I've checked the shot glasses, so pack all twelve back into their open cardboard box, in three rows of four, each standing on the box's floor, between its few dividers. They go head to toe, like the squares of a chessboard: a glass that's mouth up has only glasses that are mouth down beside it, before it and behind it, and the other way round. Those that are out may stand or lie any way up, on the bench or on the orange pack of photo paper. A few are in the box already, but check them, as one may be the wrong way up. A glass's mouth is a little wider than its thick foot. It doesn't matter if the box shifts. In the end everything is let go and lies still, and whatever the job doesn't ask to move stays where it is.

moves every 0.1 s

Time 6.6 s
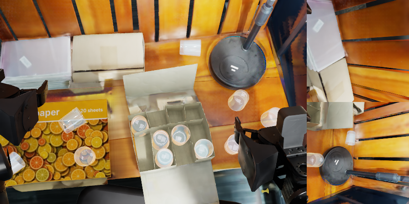C573 R559698307487557581599500515105e578655178 L423700332523557579596498473105e434666208

R500497489500500500491 L502490499
R500494477500500500491 L504480498
R501491458500500500470e516470462 L517480492501504502500e485496489
R502489445499500500475e521456452 L530487485500508505500e481494480
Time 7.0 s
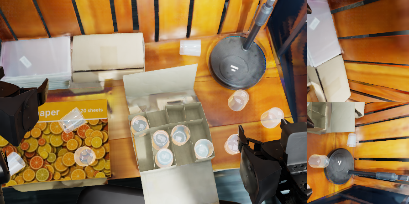C573 R559694296487555582599500515085e580648169 L427694330524557578596500471105e431665206

R500491443498499499483 L538497478498518510487
R500491448 L540499479499525513487
R501494461 L536502479499528515480
R501497472e514469484 L537503479498528515488
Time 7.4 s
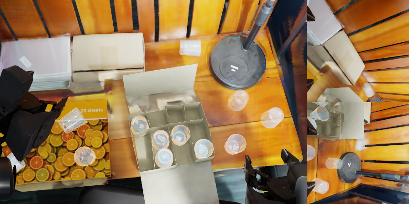C573 R559690279487556582599500515074e584633155 L441693321537565567579516441087e417659202

R501499486e517483495 L535503480499528516483
R499500494 L536503480499529515489e460478513
L536505479498529515483
L535505481499529516489
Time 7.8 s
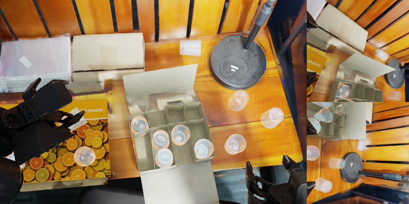C573 R559690277487557581599500516074e587629154 L453695314544574551549527417071e403652207

L535506481499529515483
Re509498503 L535507481499529515488
Re510498504 L534508481499528515491
L534509481499528515500
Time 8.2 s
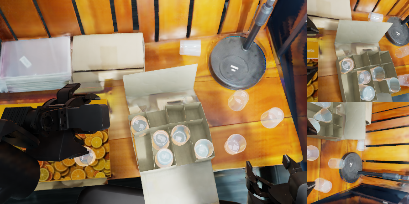C573 R559690277487557581599500516074e590628154 L468698305543586529500532405054e396646221

L532510481499529515500
L531511482499529516500
L530513483499528516500
L533513482499528515500
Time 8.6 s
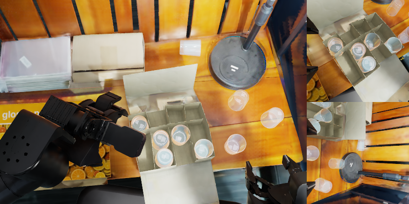C573 R559690277487557581599500516074e590628155 L480702298531594513456526414053e400647234

L531513482498528515500
L530513483498528515500
L529514485499528516500
L530514484500528516500
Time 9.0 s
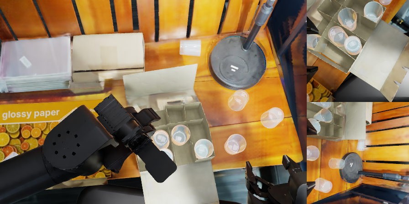C573 R559690277487557581599500516074e590628155 L493708290512599502421510439053e411649247

L530514484500523513500
Re505499502 L529514484499518510500
Re505499502 L523512487499510506500e522500516
L518509490500504502500e515499512
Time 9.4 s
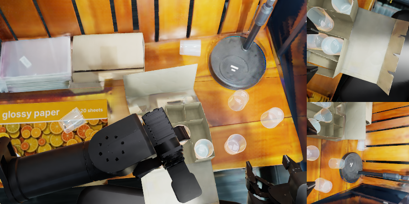C573 R559690277487557581599500516074e591628155 L503712284500600500410500457053e423651254

L508505495
L503502498
hold
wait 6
L501503500
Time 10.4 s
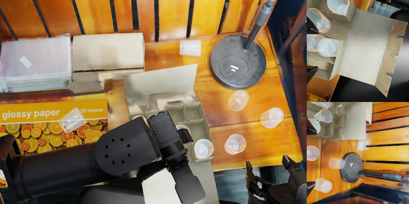C573 R559690277487557581599500516074e591628155 L505713283500600500409500457053e424651255

L502505500
L503507499
L503507499
L503508499e502496507
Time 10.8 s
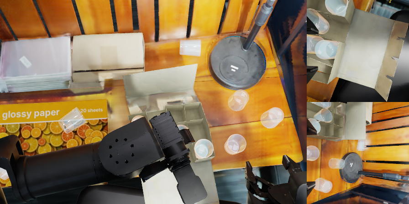C573 R559690277487557581599500516074e591628155 L506715284500600500410500457053e425651255

L502508499e502495508
L501504501
L500505499
L500506500
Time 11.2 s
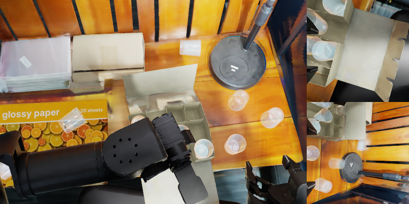C573 R559690277487557581599500516074e591628155 L506718284500600500409500457053e426650257

L500508499
L500508498
L500508498e501498504
L500508498e501497505
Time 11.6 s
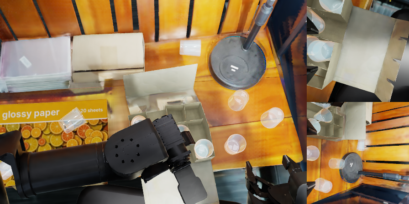C573 R559690277487557581599500516074e591628155 L507721284500600500409500457053e426650258

L499507500
L499508499
L500508499
L500508498
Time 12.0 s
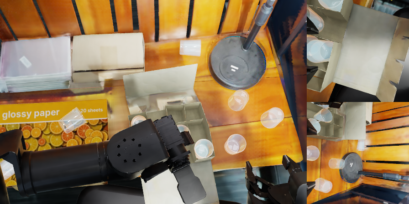C573 R559690277487557581599500516074e591628155 L507724284500600501410500457053e427649258

L500508498
L500508498
L500508498
L500508498
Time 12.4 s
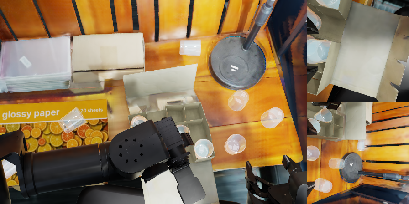C573 R559690277487557581599500516074e591628155 L507726284500600500410500457053e427650258

L499505498
L500502498
L500500500
hold
L500499500
hold
L499499499500500500474
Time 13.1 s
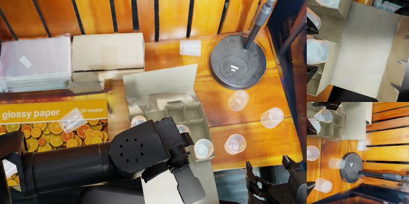C573 R559690277487557581599500516074e591628155 L507727284500600500409501458050e428650258

L499499499500500500474
L499500499500500500481
L498501499500500500489
L498501499500500501489
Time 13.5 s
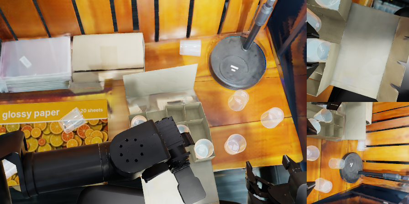C573 R559690277487557581599500516074e591628155 L507726284501600501409501458039e428650258

L498501499500500501489
L498501499
L498501499
L498501499
L498501499
L498501499
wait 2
R501500500500499500500e502499501
R502500498499495497500e512496504
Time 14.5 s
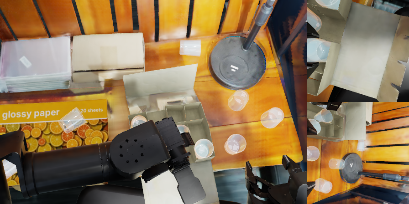C573 R559690277487557581599500516074e591628155 L507726284500600501409501458039e428650258

R503501497499490494500e525490509
R503499496499485491500e537485515
R503499495498481489500e545480522
R501498495497477487500e549476530
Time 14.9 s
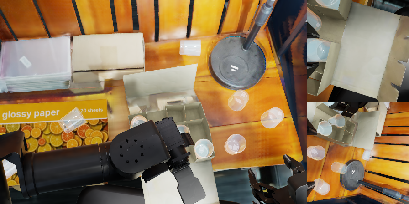C573 R560691274476562575591488539074e607621163 L507726284500600501409501458039e428650258

R498497495497474487500e551473538
R493495496498472487500e549471546
R490495495498471487500e544471552
R486495494497471488500e538472557
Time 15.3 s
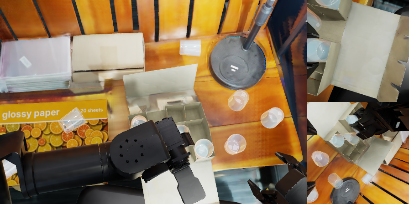C573 R557690272461570559566476571074e626610181 L507726284500600501409501458039e428650258

R483495494498472489500e531474559
R481495494499474490500e523477558
R481496492498476492500e515481553
R482497492498480494500e509485545
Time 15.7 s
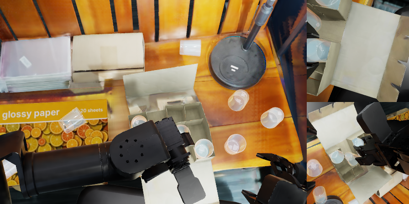C573 R550688269453578542535473590074e634602202 L507726284500600501409501458039e428650258

R486498494499485495500e505490535
R491498496500491497500e502494521
R496498499501496499500e501497508
hold
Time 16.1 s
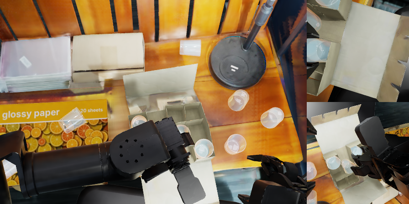C573 R547688268451579536524472593074e636599210 L507726284500600501409501458039e428650258

hold
hold
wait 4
R505504508498501498500 L500499499
R511510517497501496500 L500498499
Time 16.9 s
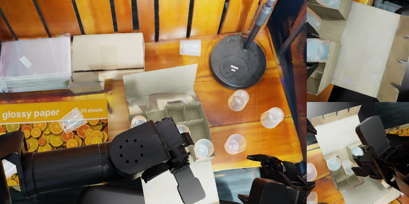C573 R548689269452581535524474594074e635598216 L506726284500600501409500458039e427650258

R520516530495502488500 L500488500
R524520535491503482500 L501479500
R527520544489502476494 L505464503
R530522548488503473494 L506454504
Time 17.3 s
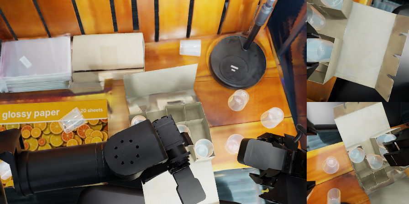C573 R558698281478595522523484596071e627589248 L505718283498600500409498458039e425648259

R529524550487503473495 L503455504501499497490
R528525549486503473500 L500462503501497497490
R527524547487504474500 L491474501501497498490e486486508
R526523544487504476500 L486481499501497498490e481484507
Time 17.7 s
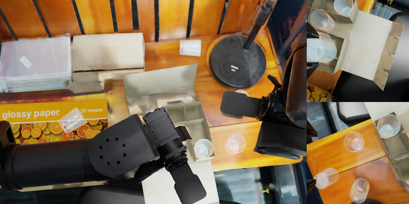C573 R570707299515599501524496597068e604588275 L502705283499600500411499454039e420645260

R524521536490504481500 L480494498501497499490
R522519532493503484500 L480502497501497499490
R519515521495502490500 L489509498
R514511518499501495500 L500512500
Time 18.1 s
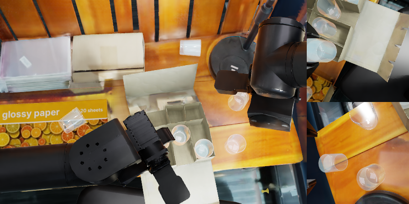C573 R577714310532594491527501596068e587593284 L494707282499600500413499450039e413642259

R509506508 L504507501e501497504
R504502502 L503501501e501496505
L504497503
L504497502
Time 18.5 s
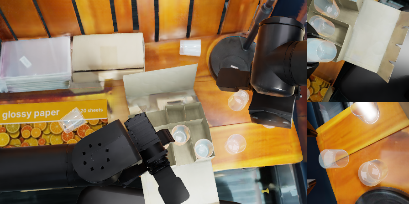C573 R578715311533594491527500596068e586595284 L494709281499600500413499450039e414642259

L504497502
L504497502
L504497502
L504497502
L503497502
L502498502
L502499501
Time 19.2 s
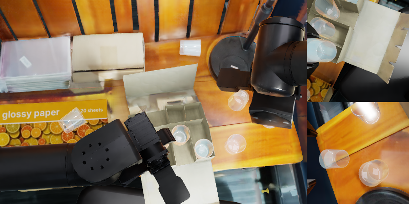C573 R579715311533594491527500596068e586595284 L495709282500600501413500451039e413642259

hold
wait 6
R503509501 L500501500501500497490
R506519500 L500503499502500494490
R508529497 L498508497501500497490
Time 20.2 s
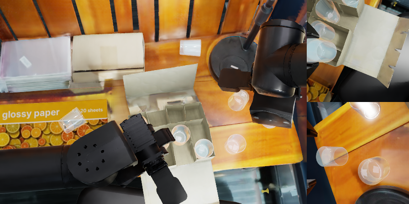C573 R580719312533594491527499596068e585598284 L495709282505600503413505451039e412642258

R507534496 L499512497
R505528496 L500516499
R503520495 L499519499
R501510497499500500460 L498524498
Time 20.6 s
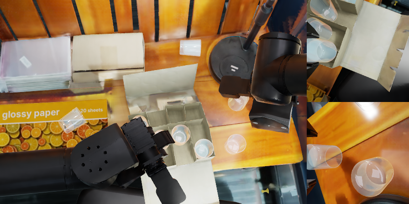C573 R582728311533594491528500596063e584605284 L496715282505600503413506451039e413643257

R500505498500499500460 L497529498
R500502500500499500470 L496526498
R499501499500500500488 L496520498
R499501499500500501489 L498511498500500500514
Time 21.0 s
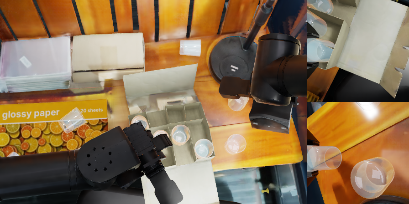C573 R583728311533594491527500596040e584605284 L495724282505600503413506450040e414645256

R499502499500500501489 L498504498500500500514
R499490499 L498501499500500500511
R499478499 L498501499
R493469500500504500490 L498491499
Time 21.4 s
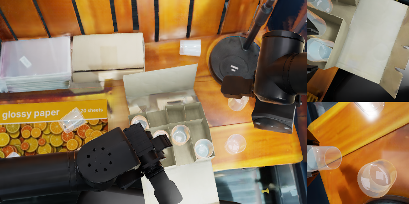C573 R583723310533594489529501596040e586602284 L495724282505600503413506450051e413645255

R487467501501509500490 L497481499
R471473498501517501490 L486478501500498501505
R460478496501523501490 L475480501501497501505
R447484494501527501490 L458484500502493501518
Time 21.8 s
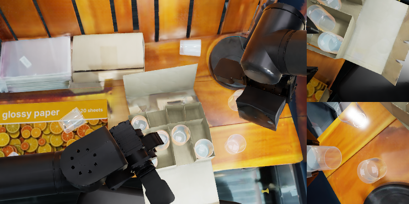C573 R574714308531594483549500587040e585599284 L490717282505600503414506449055e408642255

R443488492500529501490 L447484500502490502515
R441491490500531502490 L442486500502488502513
R443491490500531502490 L443486499503488502506
R446491490500531501490e489499503 L450489498502490502500
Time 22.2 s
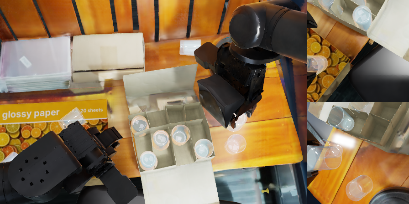C573 R548708303518594471584501554040e578604286 L464711283500600508425506434072e391631244

R448490491500531500490e494493502 L459491498502492501500
R458494492500524498490 L472493499501495500500
R466498492500516499490 L479495498
R479507494500508500490 L490498499
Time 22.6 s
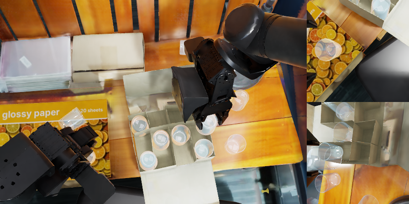C573 R532706301508594467597501526040e576603286 L454708283499600509429506430073e384625239

R491514496 L496499499
R498512498e500517497
R499505498e502512497
R497501499
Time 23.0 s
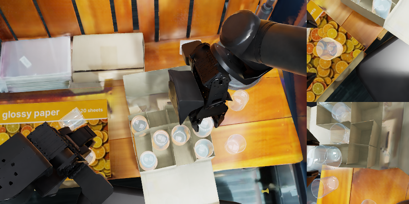C573 R531710300508594467597500525040e575607286 L453708283500600510429506430073e384624239

R498500500
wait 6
R498502500498500498490
R497503500497500497490
R498506500
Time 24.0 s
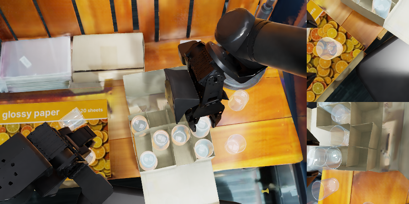C573 R529710300510593465597499525040e572609286 L453708282499600509429506430073e384624239

R501508501e500516496
R501509500e503518495
R498509498
R499508498
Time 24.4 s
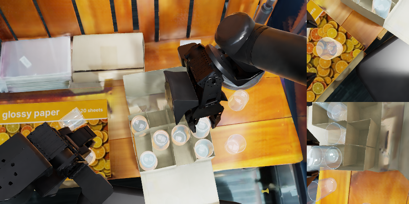C573 R529713300511593464597499525040e571613284 L453708282499600509429506430073e384624239

R500508500
R499508500
R499508500e500514495
R500505499e502514495
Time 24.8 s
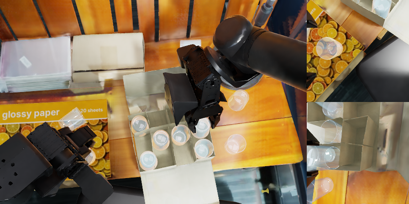C573 R530716301511593465597498525040e570617283 L453708282499600509429506430073e384624239

R498506498
R499507499
R499508499
R500507498
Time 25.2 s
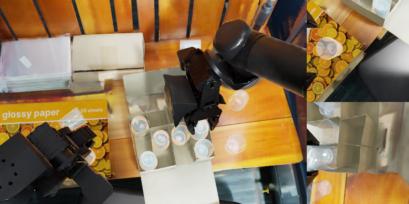C573 R529719300510593464597499525040e569620282 L453708282499600509429506430073e384624239

R500507499
R500508499e498511495
R499508499e498512495
R498508497
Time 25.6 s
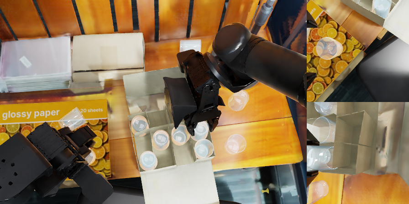C573 R529722300511593465597498525040e568623281 L453708282499600509429506430073e384624239

R499508498
R499505499
R500502499
hold
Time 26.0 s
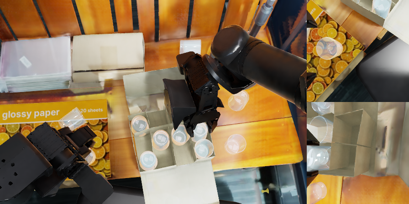C573 R529723299510593464597499525040e567624281 L453708282499600509429506430073e384624239

hold
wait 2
R500500500500500500514 L502509500
R500500500500500500513 L505518500501500501500
R500500500500500500511 L505527501
